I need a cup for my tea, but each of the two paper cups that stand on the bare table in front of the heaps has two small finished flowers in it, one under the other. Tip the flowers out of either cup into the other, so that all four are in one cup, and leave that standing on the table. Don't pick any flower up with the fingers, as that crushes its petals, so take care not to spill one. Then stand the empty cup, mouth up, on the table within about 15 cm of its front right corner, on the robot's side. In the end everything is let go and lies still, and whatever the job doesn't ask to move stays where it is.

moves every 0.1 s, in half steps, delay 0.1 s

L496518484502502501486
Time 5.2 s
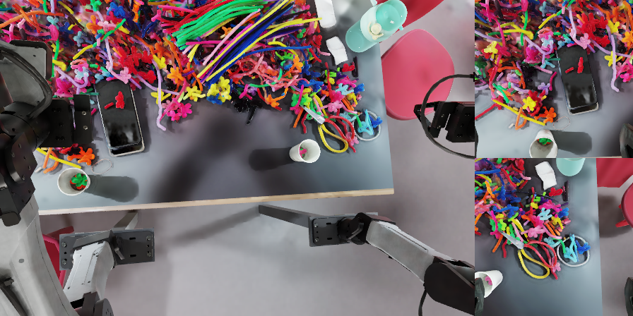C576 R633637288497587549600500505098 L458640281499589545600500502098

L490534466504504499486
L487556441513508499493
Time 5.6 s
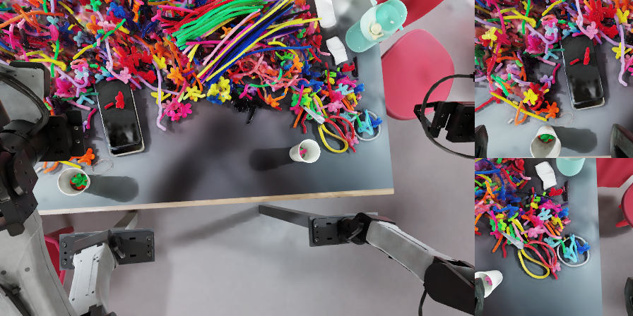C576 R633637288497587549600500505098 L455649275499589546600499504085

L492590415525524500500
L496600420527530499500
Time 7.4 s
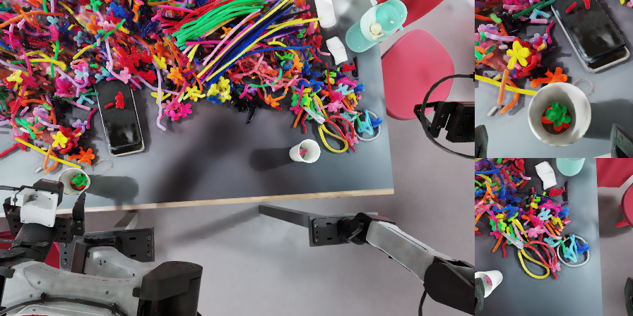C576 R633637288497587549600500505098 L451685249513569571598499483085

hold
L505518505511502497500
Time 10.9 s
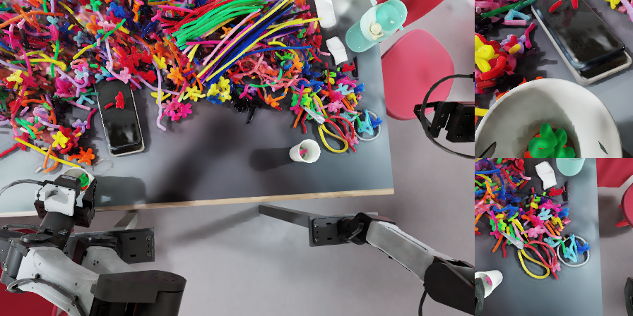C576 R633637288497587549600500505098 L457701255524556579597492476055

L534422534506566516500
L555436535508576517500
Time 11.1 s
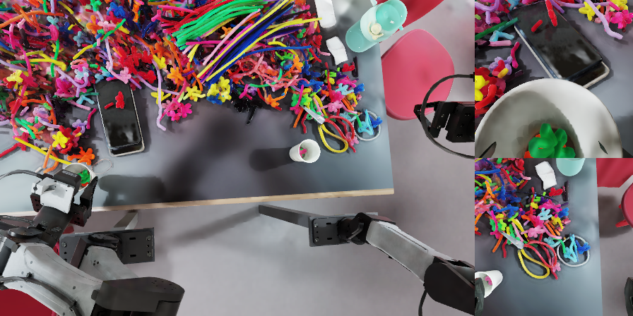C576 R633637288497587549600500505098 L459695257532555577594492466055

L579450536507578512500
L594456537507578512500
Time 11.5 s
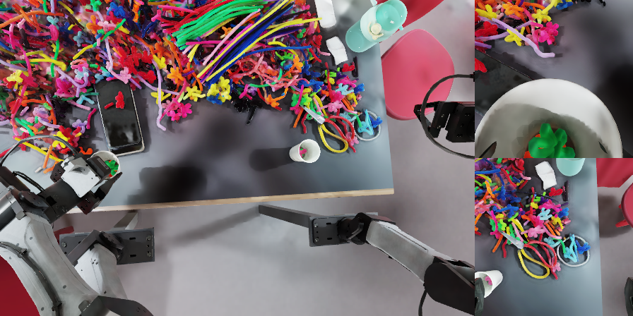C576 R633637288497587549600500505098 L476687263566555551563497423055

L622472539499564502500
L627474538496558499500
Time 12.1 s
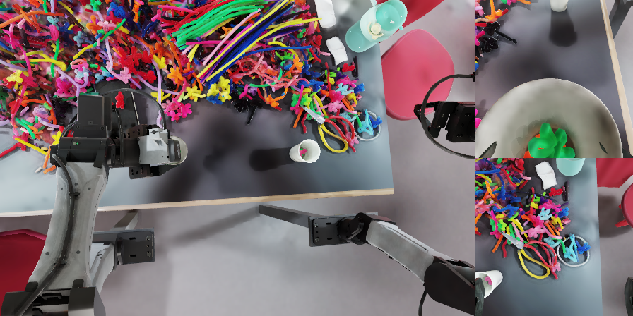C576 R633637288497587549600500505098 L511684269583555504506497400055

L632484541503550503500
L633486544506552502500
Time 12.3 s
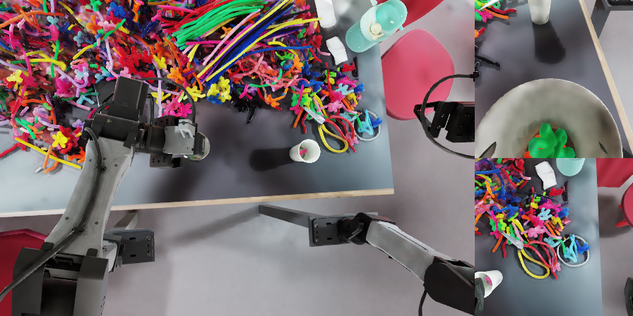C576 R633637288497587549600500505098 L523684272583555490490496401055

L633488544516550510500
L633490544528552518500
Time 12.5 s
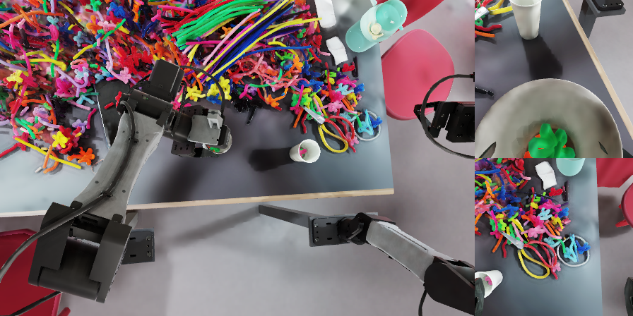C576 R633637288497587549600500505098 L531684274581555480479494402055

L635492546545546524500
L633498552556542529500
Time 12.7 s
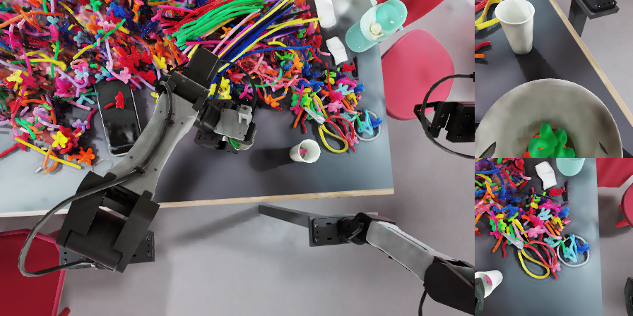C576 R633637288497587549600500505098 L547683277573560468462497408055

L619504550556530531500
L610508554556520529500
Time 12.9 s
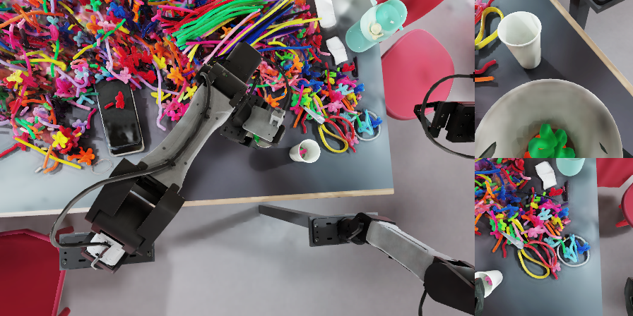C576 R633637288497587549600500505098 L559682279566568467450506413055

L584508551543510524500
L564508546530504518500
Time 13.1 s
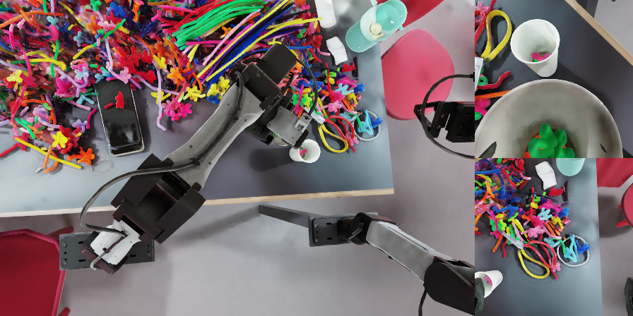C576 R633637288497587549600500505098 L569682281559575472444513418055

L531506537520498511500
L511502530512496507500
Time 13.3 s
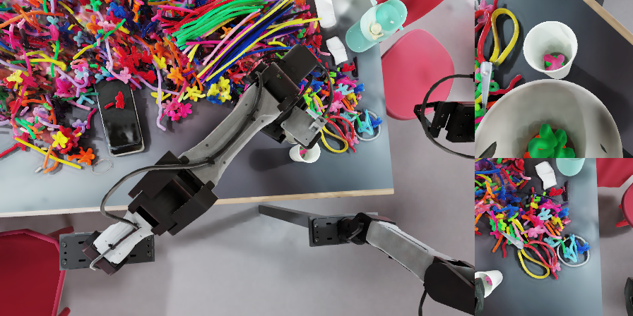C576 R633637288497587549600500505098 L574683283555579475442516420055

L501496521509496505500
L501494519507496504500
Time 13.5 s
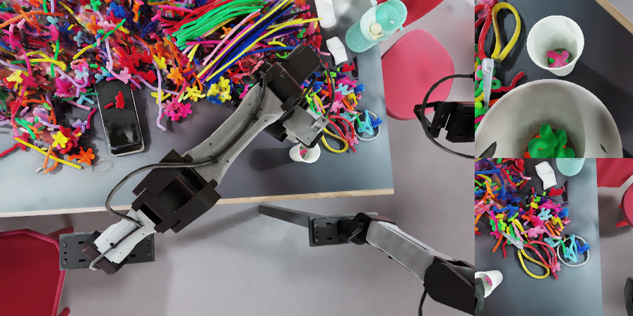C576 R633637288497587549600500505098 L574684284554581476442516420055

L502496515507496504500
L502496515506498502500
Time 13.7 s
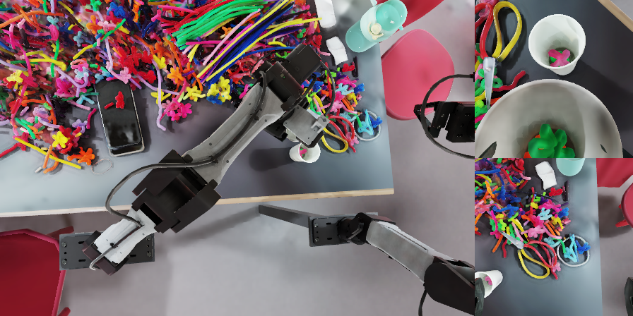C576 R633637288497587549600500505098 L574684284554581477442516420055

L501498513
L500500506
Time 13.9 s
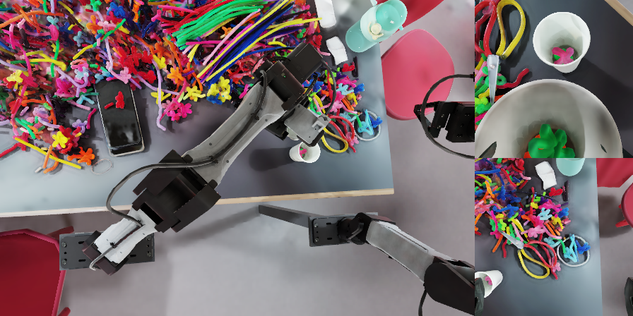C576 R633637288497587549600500505098 L575683285554581479442517420055

L499502504
hold
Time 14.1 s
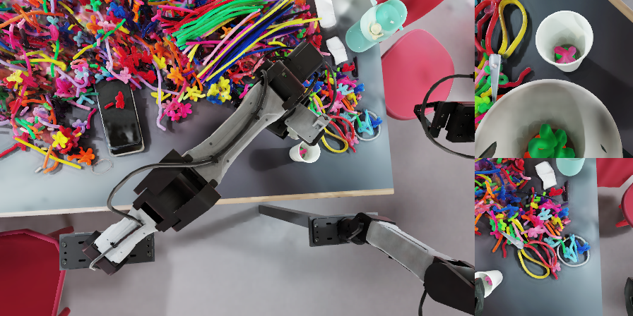C576 R633637288497587549600500505098 L575683286554582479442518420055

hold
hold
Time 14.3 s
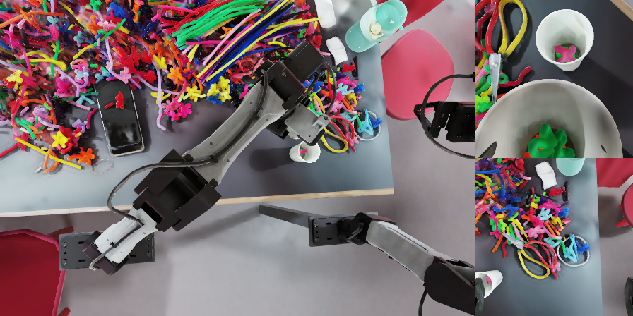C576 R633637288497587549600500505098 L575684286554582479442518420055

L501496504511500507500
L501494504524500512500
L511496505540500521500
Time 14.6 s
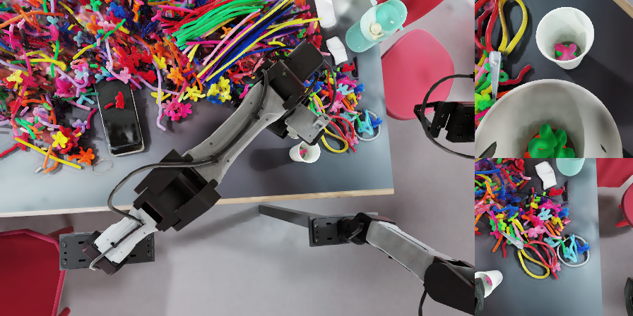C576 R633637288497587549600500505098 L574684286552583481442518420055

L520496503553502527500
L530492506566502530500
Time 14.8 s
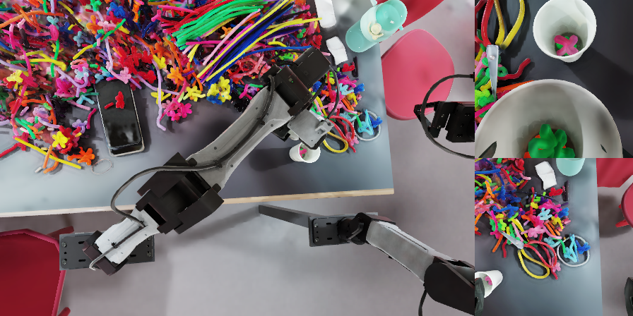C576 R633637288497587549600500505098 L575685286546588487440521423055

L532486513574500532500
L531486516580496534500
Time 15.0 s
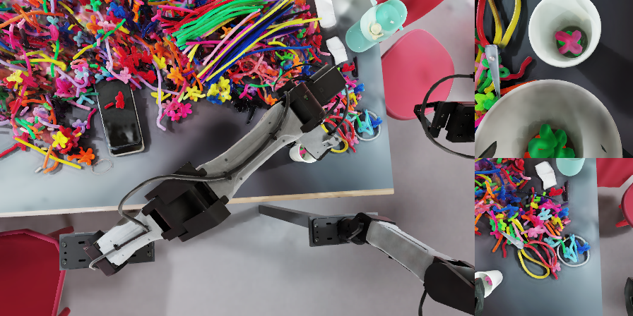C576 R633637288497587549600500505098 L579686284539592500435527429055

L529488522582494534500
L523494523579492536500
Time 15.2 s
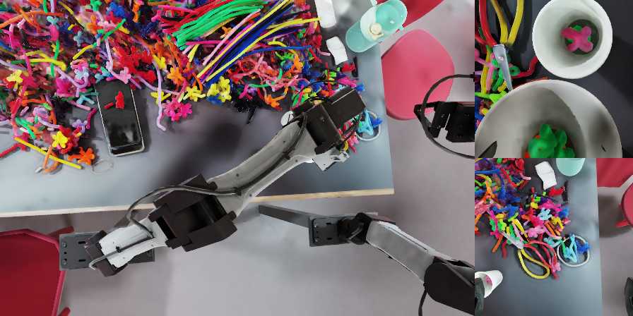C576 R633637288497587549600500505098 L583685283532593517431535436055

L516502525577490537500
L504504524572490534500
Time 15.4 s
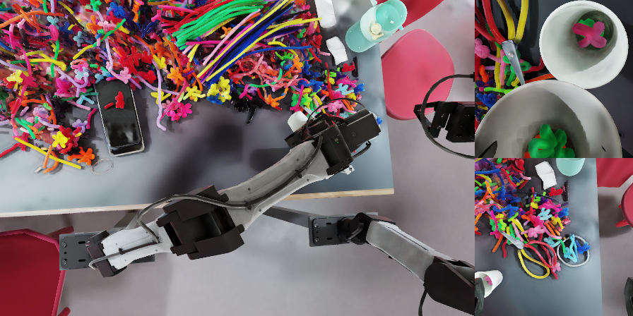C576 R633637288497587549600500505098 L585685282526592529428539442055

L498498524566492530500
L490492522559492526500
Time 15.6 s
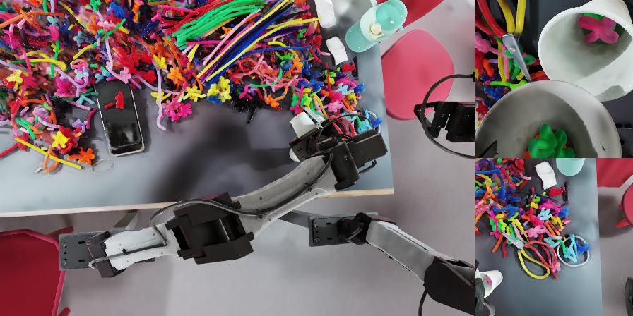C576 R633637288497587549600500505098 L588687282518588545425542449055

L483502518553494527500
L480510511546494529500
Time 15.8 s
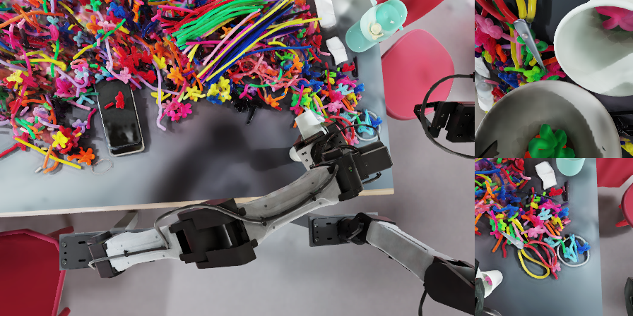C576 R633637288497587549600500505098 L589685283514579560424547456055

L480512505542496530500
L485508502542496528500
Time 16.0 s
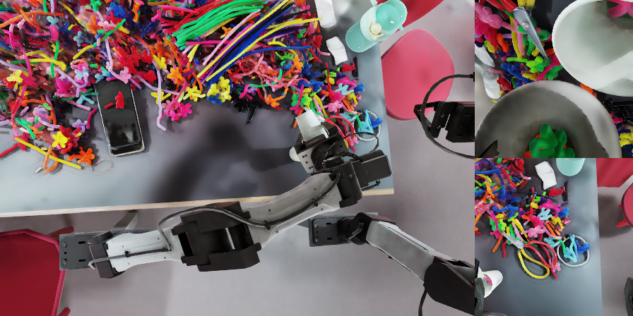C576 R633637288497587549600500505098 L589685283509573568421547460055

L485502500541498525500
L485500500541498525500
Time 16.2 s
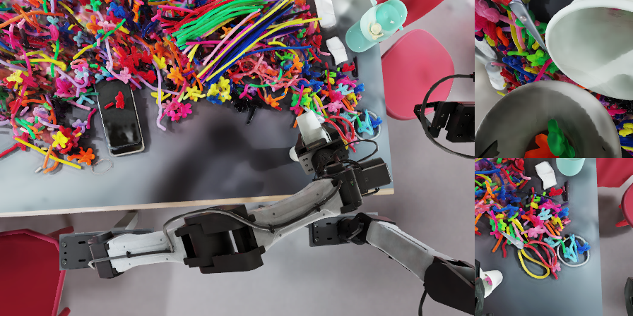C576 R633637288497587549600500505098 L589685283506567574419547464055

L485498500540496527500
L486498498540496527500
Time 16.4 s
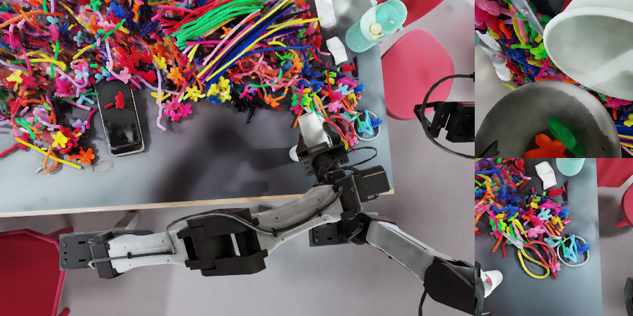C576 R633637288497587549600500505098 L589684282504560580417547469055

L488496497540496527500
L491490495541498525500
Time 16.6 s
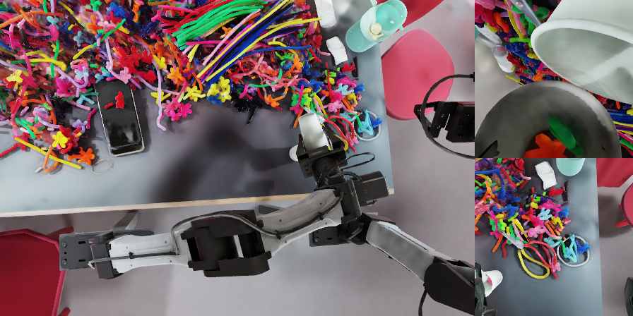C576 R633637288497587549600500505098 L589685282500554584415544472055

L491488495543498524500
L489492495541498525500
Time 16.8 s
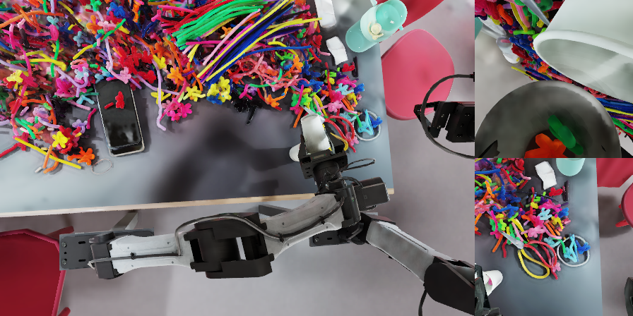C576 R633637288497587549600500505098 L590684281499546589413544476055

L485496494540496529500
L483500495528496526500
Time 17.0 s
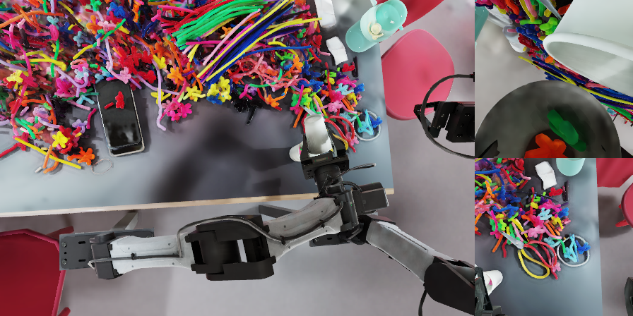C576 R633637288497587549600500505098 L591683281498538592412544480055

L483502495520496520500
L484502498513496514500
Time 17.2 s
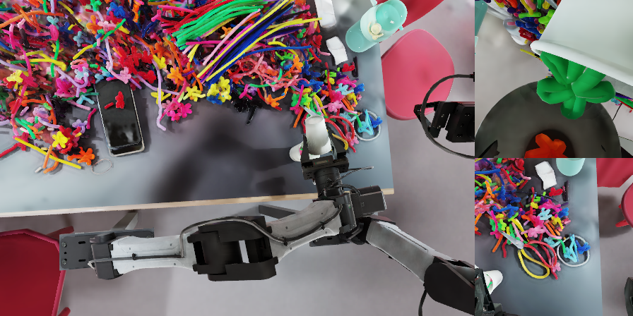C576 R633637288497587549600500505098 L591683281497533594411541482055

L486504498511498511500
L486506496510498511500
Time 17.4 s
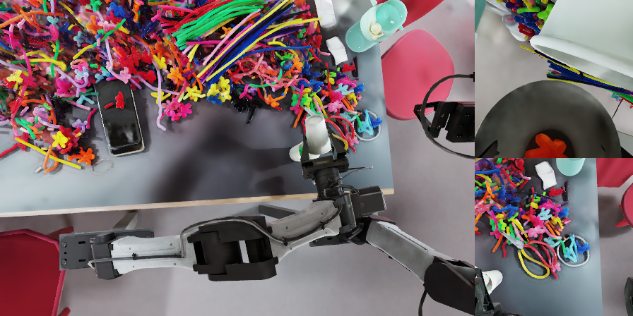C576 R633637288497587549600500505098 L591682281495531595410540483055

L486508496508498510500
L491502495506498508500
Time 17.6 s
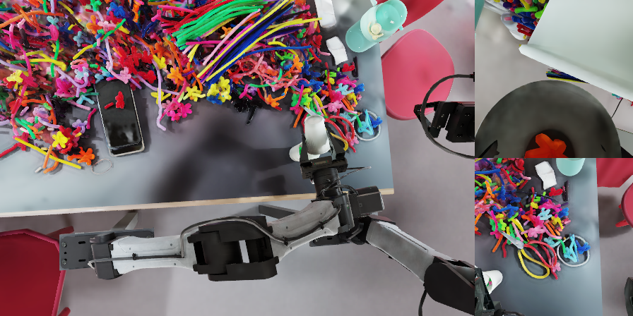C576 R633637288497587549600500505098 L590683281495530595409539483055

L492500498
L494502498
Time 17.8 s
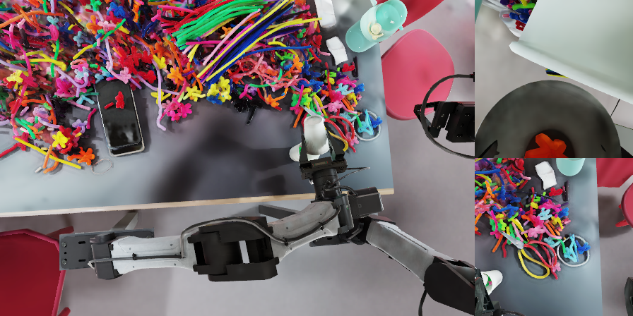C576 R633637288497587549600500505098 L589682281494528596409538483055

L496504499
hold
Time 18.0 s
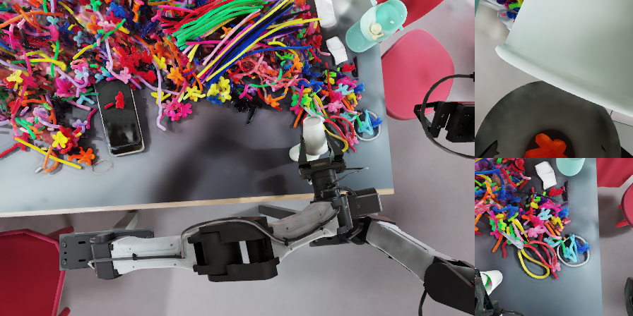C576 R633637288497587549600500505098 L589683281493527596408536483055

hold
hold
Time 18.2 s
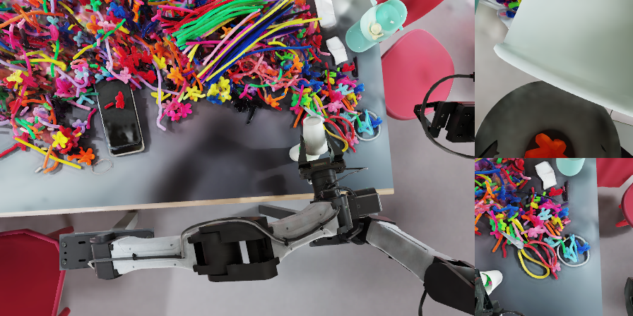C576 R633637288497587549600500505098 L589683281493527596408536483055

L502500499501502504500
L502500499502502507500
L505500497505502514500
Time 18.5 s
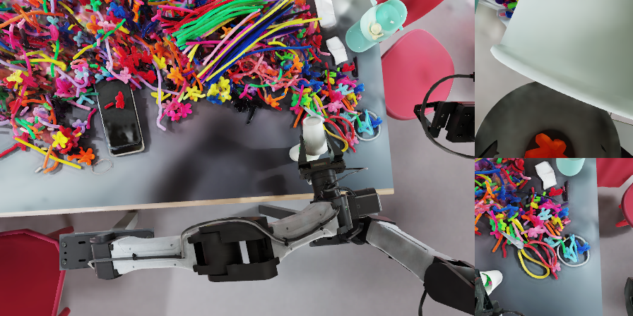C576 R633637288497587549600500505098 L589683280493527596408535484055

L507496498507502519500
L509496496510502523500
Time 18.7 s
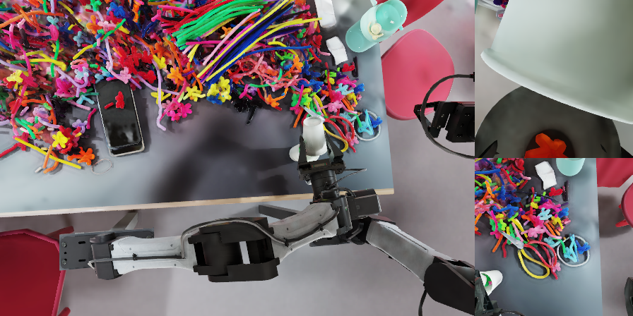C576 R633637288497587549600500505098 L589683280493525596406531485055

L512488495514502524500
L514480495515502523500
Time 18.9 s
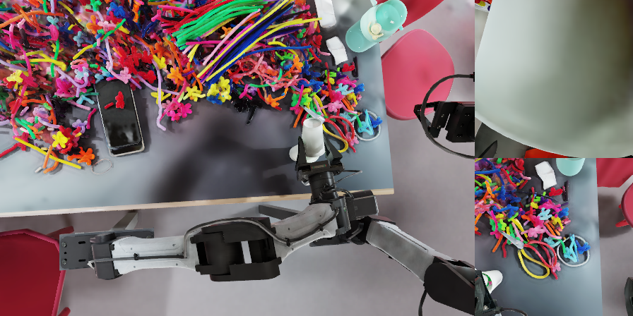C576 R633637288497587549600500505098 L589685279492523597404524486055

L513474497516502519500
L511476499514500516500
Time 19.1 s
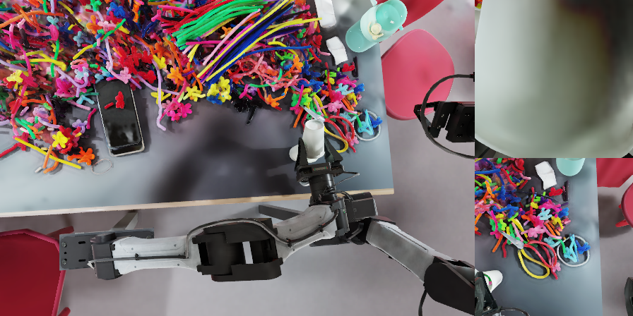C576 R633637288497587549600500505098 L590684279491519598403519488055

L502484499512500518500
L500492500509500515500
